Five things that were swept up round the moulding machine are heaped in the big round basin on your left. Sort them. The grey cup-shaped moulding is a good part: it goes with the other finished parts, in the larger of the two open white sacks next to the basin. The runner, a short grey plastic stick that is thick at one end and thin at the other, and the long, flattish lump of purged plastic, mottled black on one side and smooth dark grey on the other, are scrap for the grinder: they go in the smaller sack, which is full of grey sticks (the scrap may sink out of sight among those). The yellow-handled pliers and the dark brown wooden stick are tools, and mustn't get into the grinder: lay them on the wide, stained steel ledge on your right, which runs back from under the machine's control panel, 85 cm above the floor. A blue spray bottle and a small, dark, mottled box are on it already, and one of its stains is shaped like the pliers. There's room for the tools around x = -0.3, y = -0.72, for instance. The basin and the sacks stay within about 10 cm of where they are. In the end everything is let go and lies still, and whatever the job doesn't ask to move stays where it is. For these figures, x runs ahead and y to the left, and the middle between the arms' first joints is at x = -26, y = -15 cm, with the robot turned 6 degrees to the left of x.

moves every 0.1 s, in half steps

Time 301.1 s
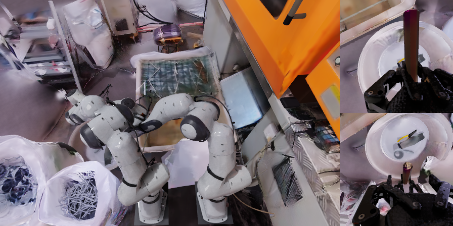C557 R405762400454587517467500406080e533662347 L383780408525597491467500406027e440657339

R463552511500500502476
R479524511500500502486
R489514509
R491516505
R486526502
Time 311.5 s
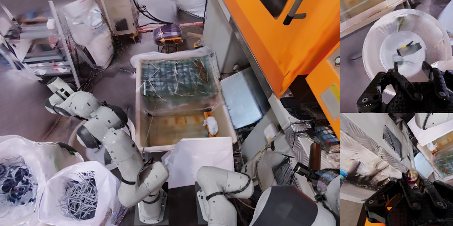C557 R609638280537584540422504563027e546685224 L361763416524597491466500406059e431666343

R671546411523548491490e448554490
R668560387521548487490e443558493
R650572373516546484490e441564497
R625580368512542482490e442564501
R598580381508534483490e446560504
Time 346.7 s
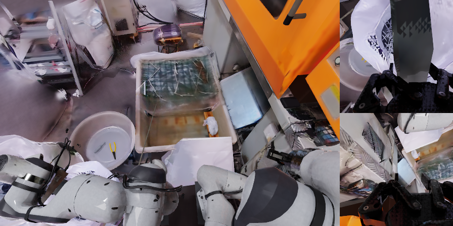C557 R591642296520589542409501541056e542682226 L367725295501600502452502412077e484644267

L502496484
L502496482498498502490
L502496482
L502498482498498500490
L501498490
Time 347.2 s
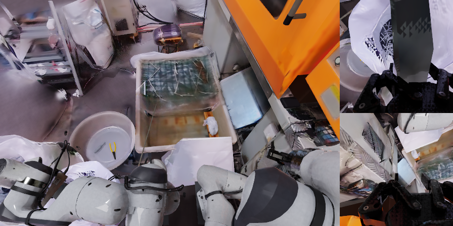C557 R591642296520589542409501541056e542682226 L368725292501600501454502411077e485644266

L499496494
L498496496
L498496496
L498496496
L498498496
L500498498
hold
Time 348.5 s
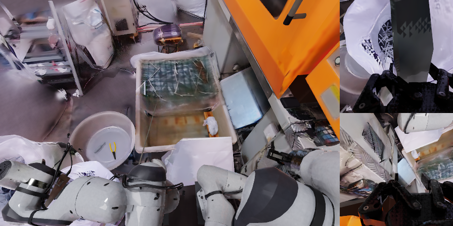C557 R591642296520589542409501541056e542682226 L368732291501600500454501411077e484644268

L498576502
L498570500
L498572498
L498572500
L498570500
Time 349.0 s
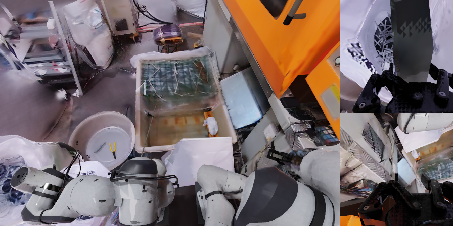C557 R591642296520589542409501541056e542682226 L369749291501600500454501411077e479642271

L498572500
L498572502
L498572504
L498570504
L498572504
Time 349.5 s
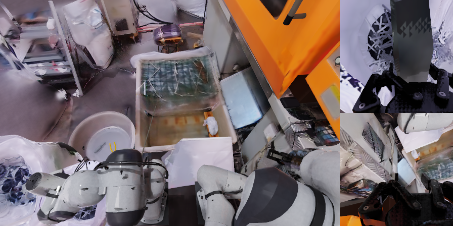C557 R591642296520589542409501541056e542682226 L369767291501600500453500411077e469640278

L498572504
L497566504
L496542502
L496532502
L500530502
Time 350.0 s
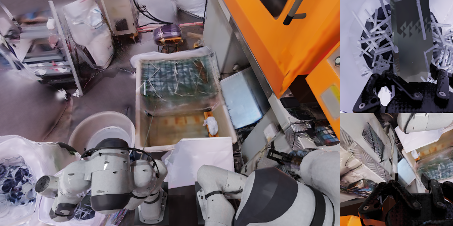C557 R591642296520589542409501541056e542682226 L369782291501600500453500412077e457639287

L500536500
L498530504
L496520502
L498516500
L498514500
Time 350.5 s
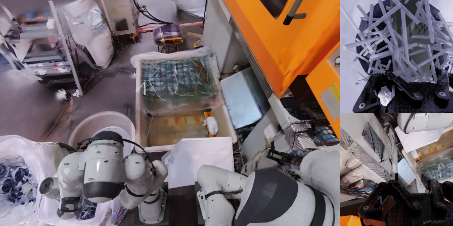C557 R591642296520589542409501541056e542682226 L369788291501600500453500412077e450640294

L498514500
L498514502
L498514502
L498508502
hold
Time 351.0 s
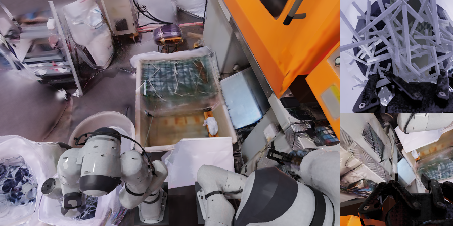C557 R591642296520589542409501541056e542682226 L369791291501600500453500412077e447641298

hold
hold
hold
L500500500500498502514
L500500500500500502511
L502500502500500500511
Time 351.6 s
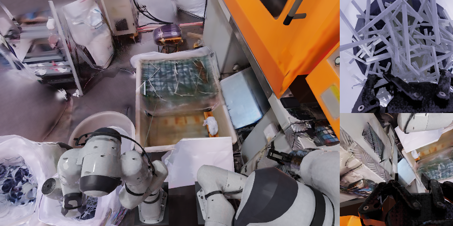C557 R591642296520589542409501541056e542682226 L369791291500600500454500411085e447641298

L502500502500500500505
hold
hold
hold
hold
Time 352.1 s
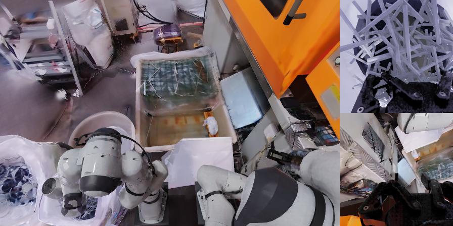C557 R591642296520589542409501541056e542682226 L369791291500600500454500411088e449641296

hold
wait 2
L502454500
L504406500
L509372495
L510376485
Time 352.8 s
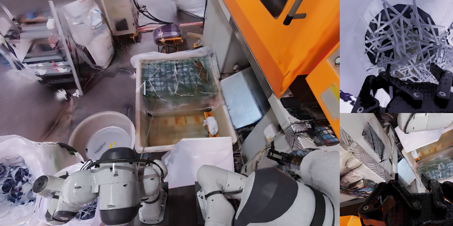C557 R591642296520589542409501541056e542682226 L370772291499600502454501411088e466640278

L508394501
L505394511
L510390519498498498500
L514392529500496498500
L513406557498494498500
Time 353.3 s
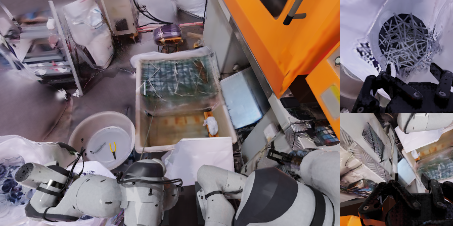C557 R591642296520589542409501541056e542682226 L372745296499600500455500410088e483643270

L511414571500492498500
L513428587500490498500
L515436591500490498500
L514442597500490498500
L512442599500490498500
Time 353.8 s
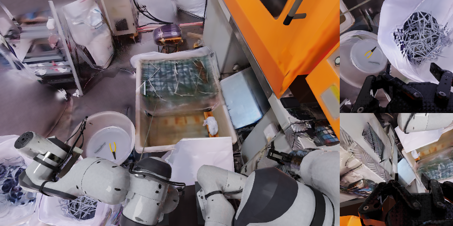C557 R591642296520589542409501541056e542682226 L375727319499600500464500407088e485643272

L507468556
L504492518
L499506494
L500500500
L502498504
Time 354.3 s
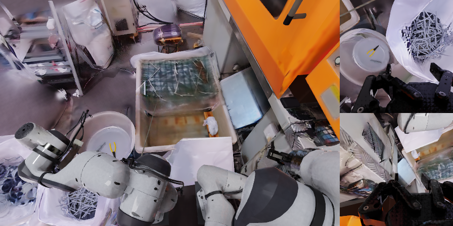C557 R591642296520589542409501541056e542682226 L375724324500600500465500406088e484642274

hold
hold
hold
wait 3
L496500502e496498502
L491504511502496498500e487496510
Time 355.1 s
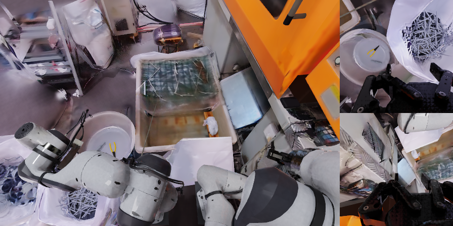C557 R591642296520589542409501541056e542682226 L375724324500600500466500406088e483641275

L481508522504490498500e472490519
L468514536503486496500e455486532
L459520547503482494500e443486543
L450524556503478492500e430486555
L443532563503474494500e423490564
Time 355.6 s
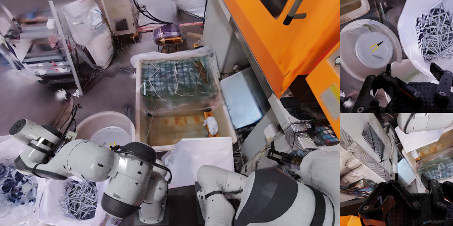C557 R591642296520589542409501541056e542682226 L368728333505600503479504402088e472639283

L438540572503472494500e418496572
L433552579503470494500e413504581
L427562583501466492500e407514594
L424574588499464492500e406526602
L425584594499464494500e408538606
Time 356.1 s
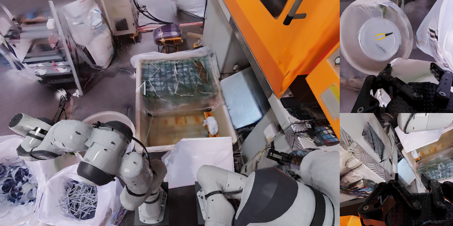C557 R591642296520589542409501541056e542682226 L349745356510599508512506401088e448643308

L427596593498462496500e417552611
L431608593496462498500e425566616
L434622589494462499500e429580611
L440630588494464501500e437592608
L452636586494466503500e450602605
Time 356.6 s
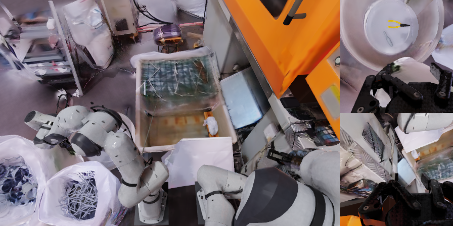C557 R591642296520589542409501541056e542682226 L333777379510599507546502411088e429662335

L459640579493468505500e461610597
L470644572493470505500e470618588
L480646567493470505500e479622577
L489646558495472507500e488622568
L498642551495476507500e497620557
